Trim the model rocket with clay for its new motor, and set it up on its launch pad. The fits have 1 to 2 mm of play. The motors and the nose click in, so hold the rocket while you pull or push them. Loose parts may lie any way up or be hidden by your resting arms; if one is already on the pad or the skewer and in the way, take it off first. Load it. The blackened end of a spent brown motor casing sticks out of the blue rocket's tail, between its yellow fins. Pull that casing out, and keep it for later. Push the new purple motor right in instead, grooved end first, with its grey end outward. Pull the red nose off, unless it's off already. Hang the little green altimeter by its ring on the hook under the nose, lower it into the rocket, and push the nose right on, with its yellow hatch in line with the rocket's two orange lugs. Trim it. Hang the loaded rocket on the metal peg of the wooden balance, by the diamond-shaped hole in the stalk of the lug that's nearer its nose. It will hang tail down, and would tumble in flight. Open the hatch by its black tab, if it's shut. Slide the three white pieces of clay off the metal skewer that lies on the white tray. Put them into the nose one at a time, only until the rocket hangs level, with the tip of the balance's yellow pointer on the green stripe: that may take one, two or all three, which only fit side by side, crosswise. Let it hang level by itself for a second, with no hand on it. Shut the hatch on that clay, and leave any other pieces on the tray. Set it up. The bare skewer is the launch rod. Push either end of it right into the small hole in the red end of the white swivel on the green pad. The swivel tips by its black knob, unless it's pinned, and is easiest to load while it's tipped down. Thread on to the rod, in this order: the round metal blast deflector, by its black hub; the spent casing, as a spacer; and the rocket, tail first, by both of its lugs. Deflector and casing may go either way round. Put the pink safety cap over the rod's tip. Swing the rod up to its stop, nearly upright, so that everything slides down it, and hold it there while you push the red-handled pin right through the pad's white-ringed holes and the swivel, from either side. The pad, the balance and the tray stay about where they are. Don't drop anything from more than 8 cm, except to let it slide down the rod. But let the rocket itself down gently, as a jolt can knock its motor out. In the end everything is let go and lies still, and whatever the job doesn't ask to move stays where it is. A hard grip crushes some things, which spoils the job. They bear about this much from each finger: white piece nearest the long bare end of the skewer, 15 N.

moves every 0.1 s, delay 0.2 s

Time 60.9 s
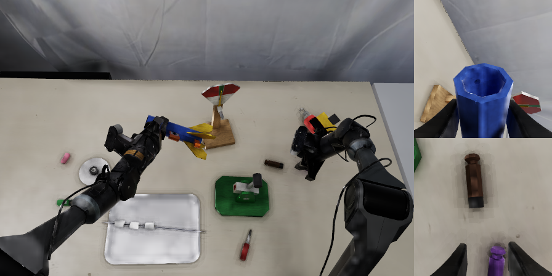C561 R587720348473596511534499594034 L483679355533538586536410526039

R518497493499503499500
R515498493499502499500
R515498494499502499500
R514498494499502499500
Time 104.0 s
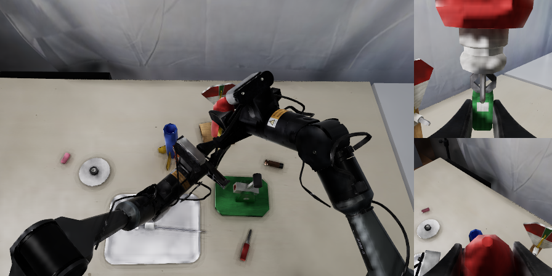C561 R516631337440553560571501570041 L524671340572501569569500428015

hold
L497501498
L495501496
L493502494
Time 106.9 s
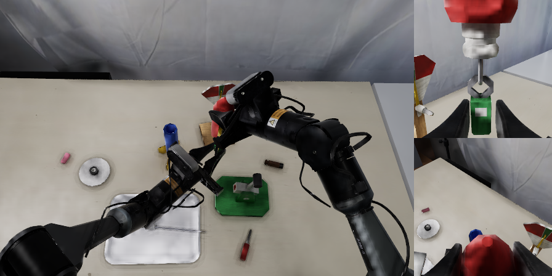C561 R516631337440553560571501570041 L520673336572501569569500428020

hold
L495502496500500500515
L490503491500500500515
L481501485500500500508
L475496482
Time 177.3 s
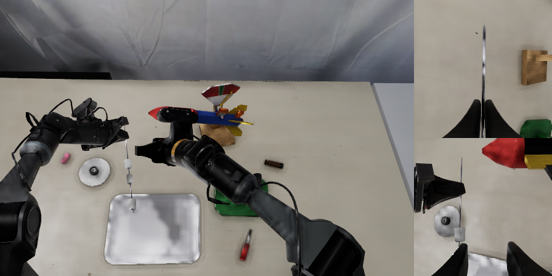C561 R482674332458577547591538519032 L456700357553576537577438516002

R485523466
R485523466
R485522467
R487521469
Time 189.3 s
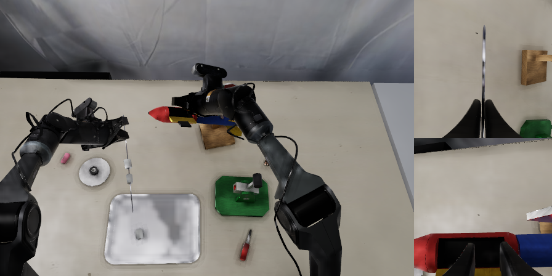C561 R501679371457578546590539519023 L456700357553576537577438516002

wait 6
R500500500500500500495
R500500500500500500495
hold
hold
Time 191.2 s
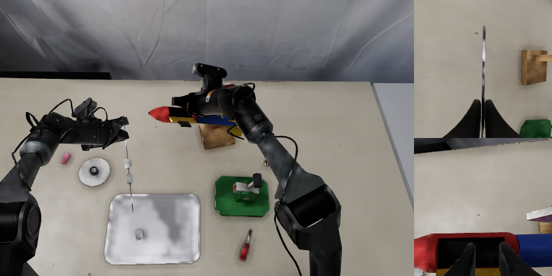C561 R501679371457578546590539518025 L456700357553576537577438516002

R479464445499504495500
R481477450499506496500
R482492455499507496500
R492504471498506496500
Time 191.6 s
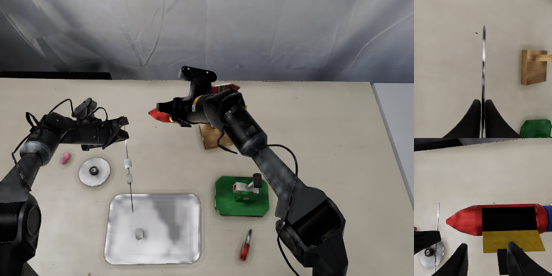C561 R491665355460578549591537517032 L456700357553576537577438516002

R490517476498506496500
R486525478499505496500
R483525479500504497500
R479525478502502498500
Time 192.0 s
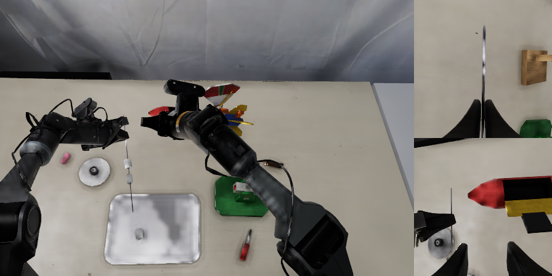C561 R487668346465579550593534511032 L456700357553576537577438516002

R478526478
R478528478502501499500
R486520484
R486522483502500500500
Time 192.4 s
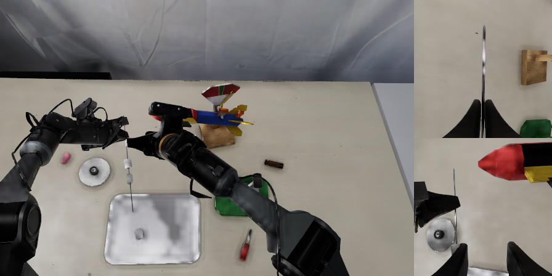C561 R479675338466579552594533511032 L456700357553576537577438516002

R484526479502498499500
R482528476502498500500
R486522480
R489519482501498499500
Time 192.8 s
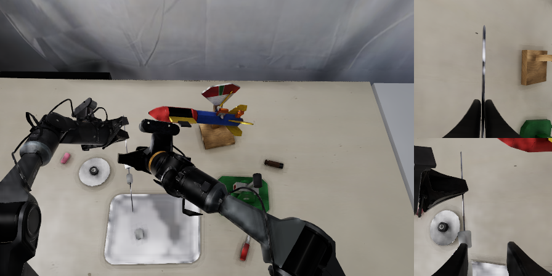C561 R473682331464577553593534513032 L456700357553576537577438516002

R492518485500498499500
R493518486
R494517486500498499500
R496516488
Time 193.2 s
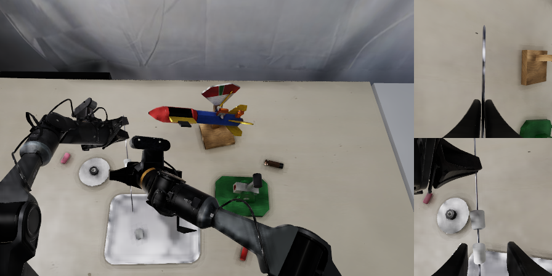C561 R469685325461576552592536516032 L456700357553576537577438516002

R498514491
R499512492500499498500
R499512493
R499513492
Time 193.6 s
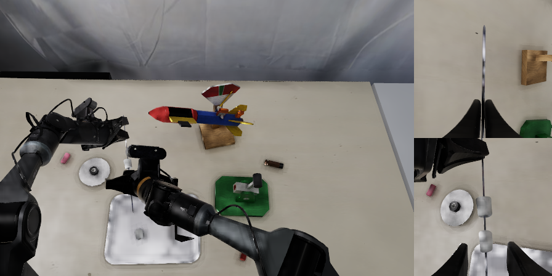C561 R467688322460575552591537517032 L456700357553576537577438516002

R499513492500499498500
R500512494
R502511497
R503509498
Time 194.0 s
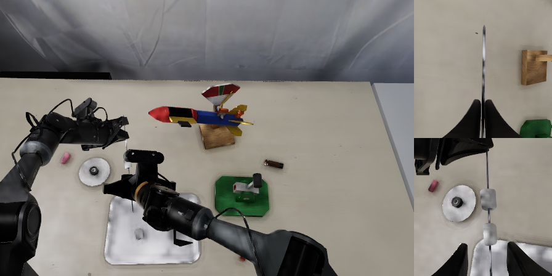C561 R465689320459575552591537518032 L456700357553576537577438516002

R503509498500500497500
R504509499500500497500
R504508499500500497500
R503507499
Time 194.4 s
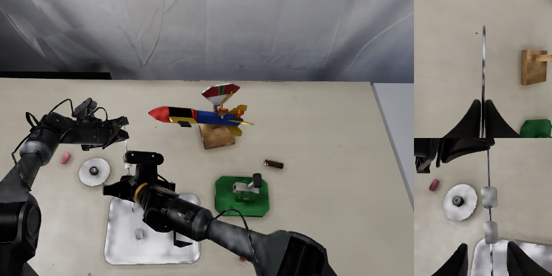C561 R465690320459575552591537518032 L456700357553576537577438516002

R502505499
R501502499
hold
hold
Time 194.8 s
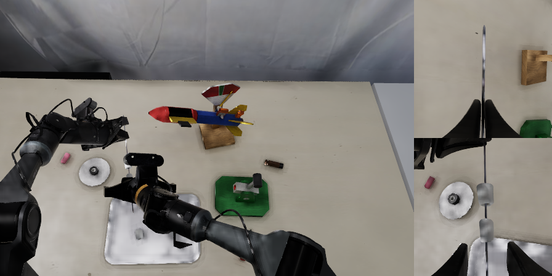C561 R466691320460576552592535519032 L456700357553576537577438516002

hold
R497507505
R494512509
R492513512
R491507513
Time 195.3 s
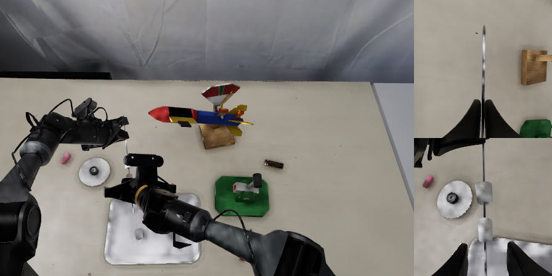C561 R466694320462577551592534518032 L456700357553576537577438516002

R491502512501500502495
R491499511501500502495
R492499509
R493500509
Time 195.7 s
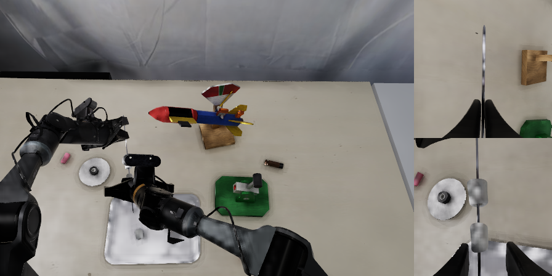C561 R464699323463578551593533517028 L456700357553576537577438516002

R494500509
R493500509
R494497507502500503500
R495495506502499503500
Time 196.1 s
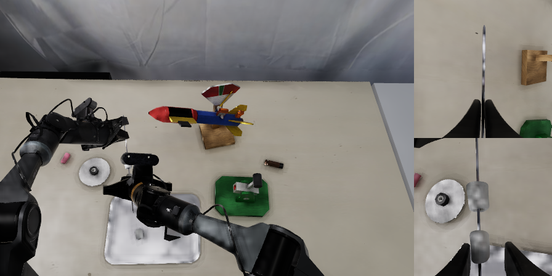C561 R463701324464578551593532517028 L456700357553576537577438516002

R495493505501500503500
R496494504
R497494504501500502494
R497494503501500502494
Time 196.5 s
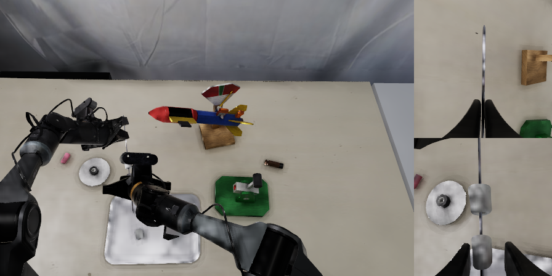C561 R462701325463577551593533518028 L456700357553576537577438516002

R498495503
R498496502
R498497501
R499498501
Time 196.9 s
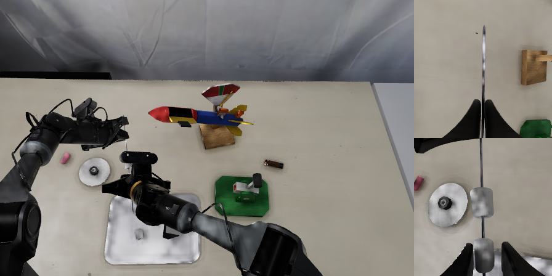C561 R462701326462577552592534518023 L456700357553576537577438516002

hold
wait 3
R500500500500500500491
R500500499500500500491
R500500500500500500495
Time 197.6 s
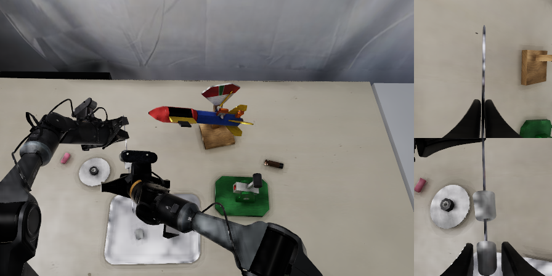C561 R462700326462576552592534518019 L456700357553576537577438516002

hold
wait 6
R500500499500500500495
R500500500500500500495
R500500500500500500495
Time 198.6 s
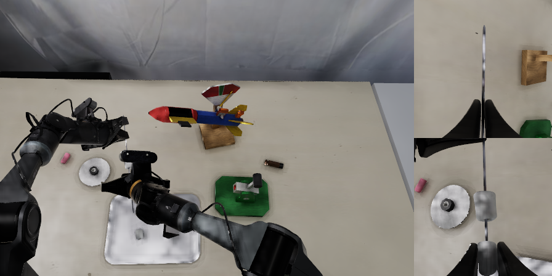C561 R461700326461576552592534518015 L456700357553576537577438517002

R500500500500500500507
hold
hold
hold
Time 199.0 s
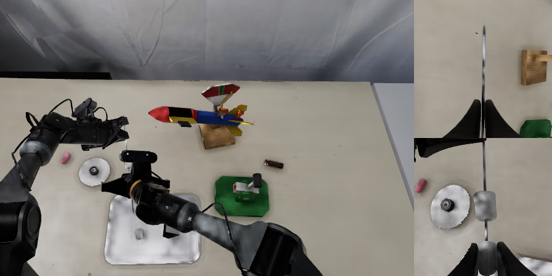C561 R461700326461576552592534518015 L456700357553576537577438517002

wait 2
R502500493
R503500486
R504500476
R505501469
R506501464
R506501462
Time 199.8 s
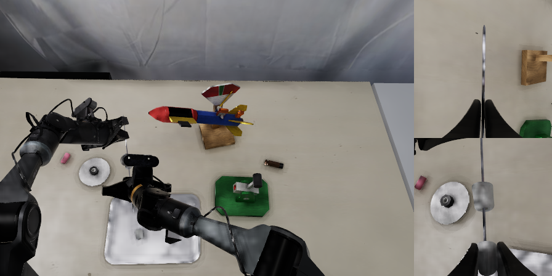C561 R463700321462576552592534517015 L456700357553576537577438517002

R506500462
R507500463
R508501463
R509501463499500499500
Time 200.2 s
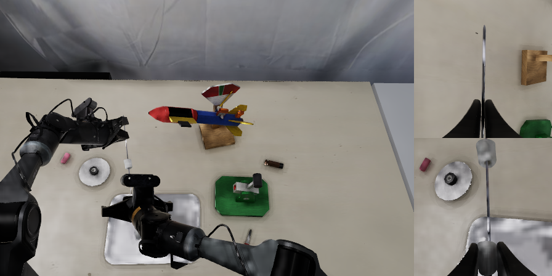C561 R464700309461576552592535518015 L456700357553576537577438516001

R512490466
R515479469500501498500
R521463483500503497500
R528454497499504496500
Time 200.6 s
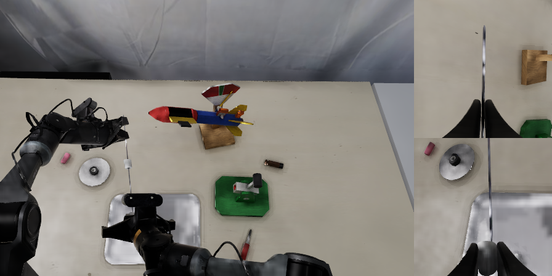C561 R466696297459575551591536520015 L456700357553576537577438516001

R524462516497505495500
R517471529497504495500
R513482532497504496500
R510488534497502496500
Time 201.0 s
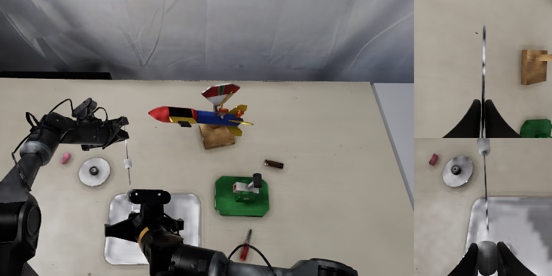C561 R472682300464577552593534514015 L456700357553576537577438516001

R508493536496502496500
R508494539496502496500
R506498526497501497500
R507497526497500498500
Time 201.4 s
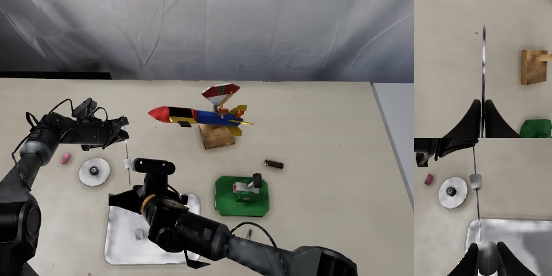C561 R474677313466579551594533510015 L456700357553576537577438516001

R508495529497499498500
R510493536497499498500
R508496526497500498500
R509496525498499499500
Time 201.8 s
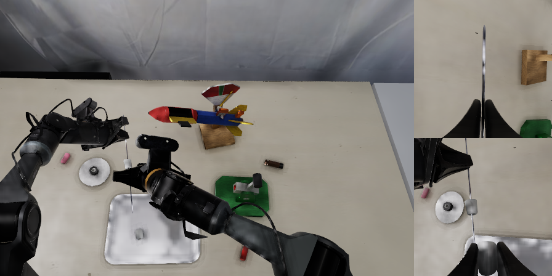C561 R476674324467580550594533510015 L456700357553576537577438516001

R510494528
R513491534498498500500
R510495525
R511495524498498500500
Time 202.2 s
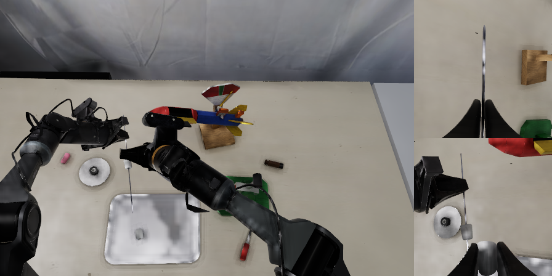C561 R479671335466580549594534509015 L456700357553576537577438516002

R512493526499497501500
R516490532500496501500
R512493523
R513497523500497500500
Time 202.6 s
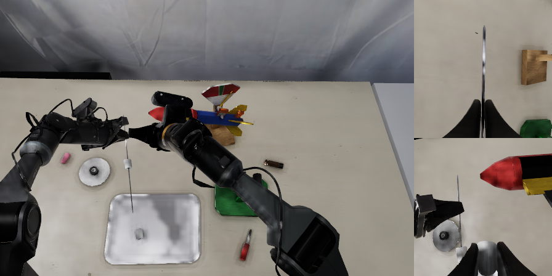C561 R483668345463579549593536511015 L456700357553576537577438516002

R515499526500496501500
R517500529500496501500
R520508530500496501500
R520515528500496501500
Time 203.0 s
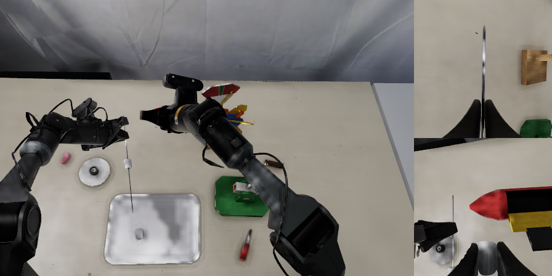C561 R488666355461578549592537514015 L456700357553576537577438516002

R517518527500496501500
R509514517500497501500
R507515513
R507515510
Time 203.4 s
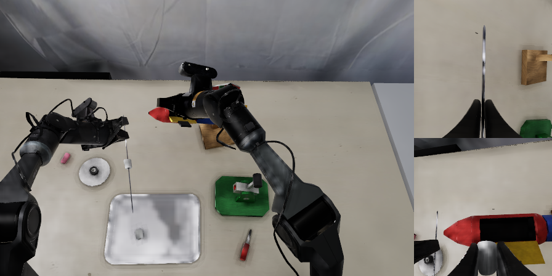C561 R495670364459578548591538516015 L456700357553576537577438516002

R508516511
R508516510
R506515508500499501500
R504512506
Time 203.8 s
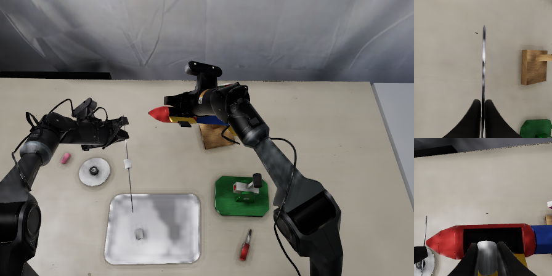C561 R498674368459577548591538517015 L456700357553576537577438516002

R503510505
R503509505
R504510505
R504511505
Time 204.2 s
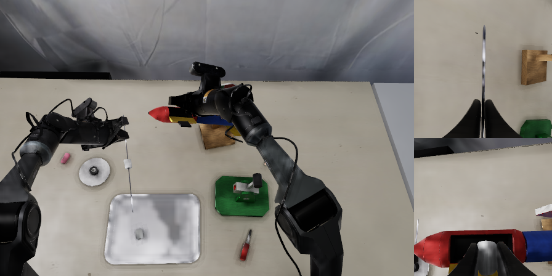C561 R500676370458577548591538518015 L456700357553576537577438516002

R502509503
R500507502
R499505500
R499504500
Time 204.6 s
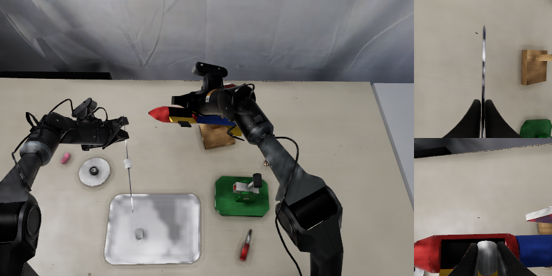C561 R501678371458577548591538518015 L456700357553576537577438516002

R499504500
R499504500
R499503500
R500503500
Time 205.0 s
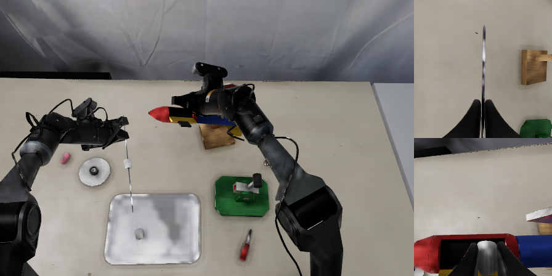C561 R501678371458577548590539518015 L456700357553576537577438516002

hold
hold
hold
hold
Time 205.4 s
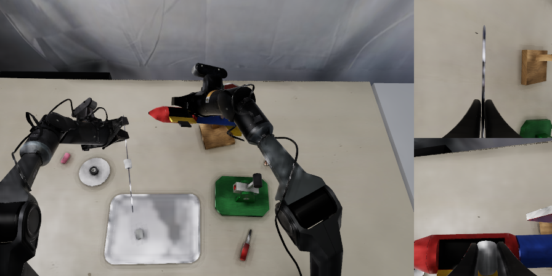C561 R501679371457577548590539518015 L456700357553576537577438516002

R498506500
R495513500501500500500
R494516500
R492516499
R491513498
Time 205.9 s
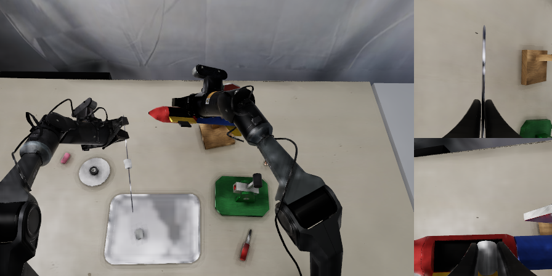C561 R501682371458577549591539518015 L456700357553576537577438516002

R491510498
R491509498
R491510498
R493507498
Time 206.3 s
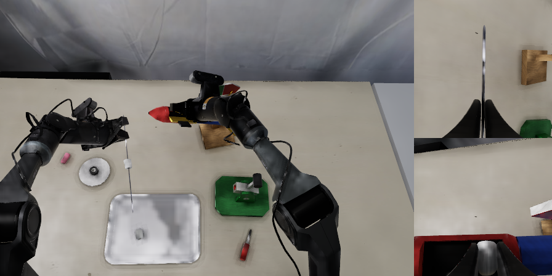C561 R499686371458576549591539518015 L456700357553576537577438516002

R495503498
R497500498
R497499498
R497499498500499500514
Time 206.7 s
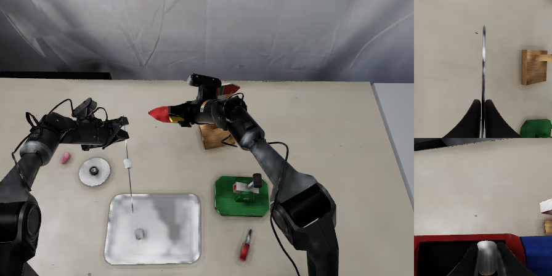C561 R498688371458577549591538518015 L456700357553576537577438516002

R497499498500499500506
R497499498
hold
hold
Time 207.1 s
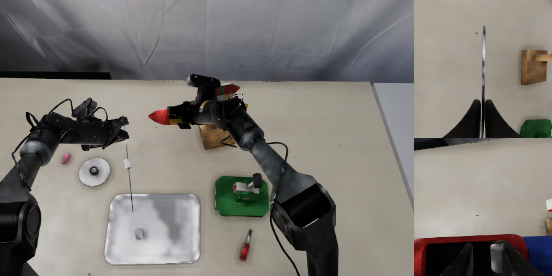C561 R497688371457576548590539519021 L456700357553576537577438516002

hold
hold
R502494499
R505488499
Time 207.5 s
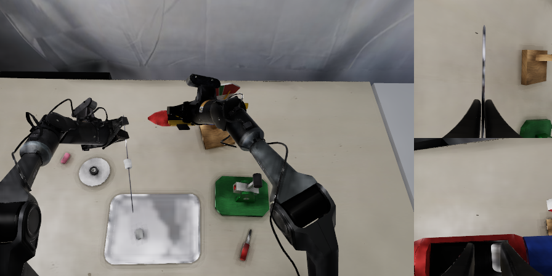C561 R497688371457576548590539519021 L456700357553576537577438516002

R509480498
R513472497
R516465496501501501512
R518462493501501501512
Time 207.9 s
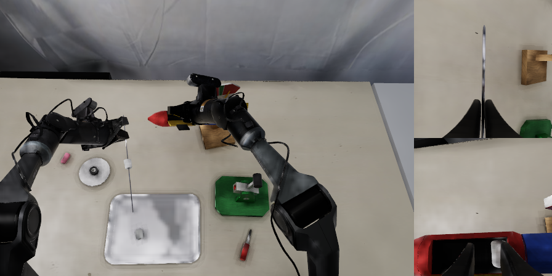C561 R499685370457577547590538519021 L456700357553576537577438516002

R513473495501501500506
R508483497
R504492499
R503496500
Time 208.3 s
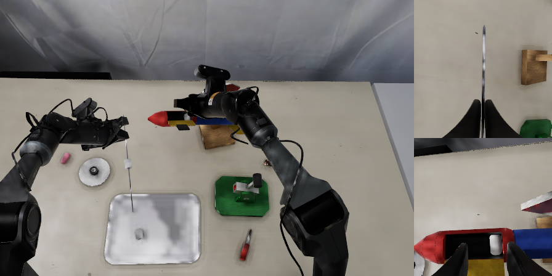C561 R502676369457576549590539519032 L456700357553576537577438516002

R503495500
R503495500
R503496500
R503496501
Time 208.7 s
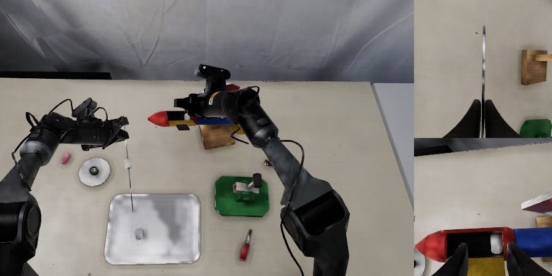C561 R502676368457577548590539519032 L456700357553576537577438516002

R502497501
hold
hold
hold
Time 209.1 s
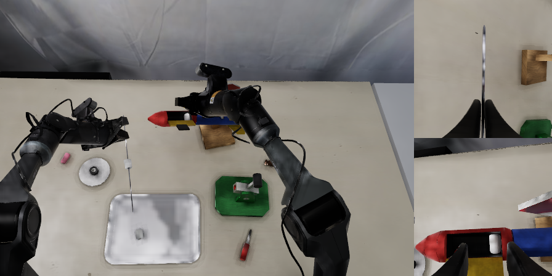C561 R503675369458576549590539518032 L456700357553576537577438516002

hold
R490494490
R480488481
R472484474
R475489478
R476490478
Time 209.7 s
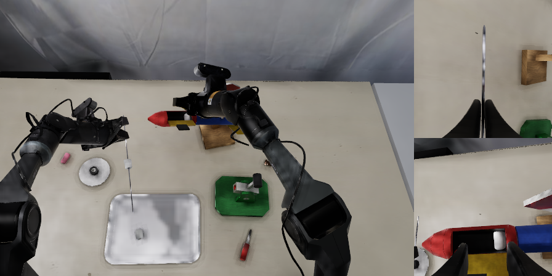C561 R499672365458576549591538518032 L456700357553576537577438516002

R475491476500500499500
R472490473
R468494471
R466501469501500499500
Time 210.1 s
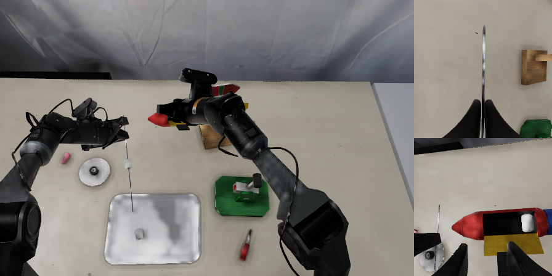C561 R491668357459576549591538518032 L456700357553576537577438516002

R471505474
R474515476
R475524477
R474527478
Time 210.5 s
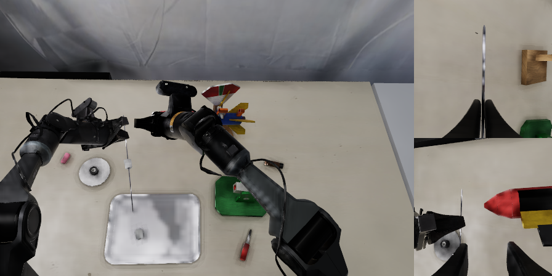C561 R481668347459576550591537518032 L456700357553576537577438516002

R474530479
R474532479501500500500
R475534481
R481529486
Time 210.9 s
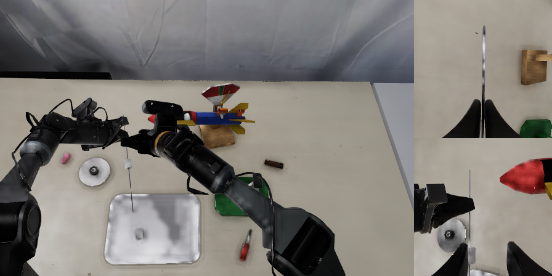C561 R474675339460576551591536518032 L456700357553576537577438516002

R484528488
R486526490500499498500
R486524490
R487523490
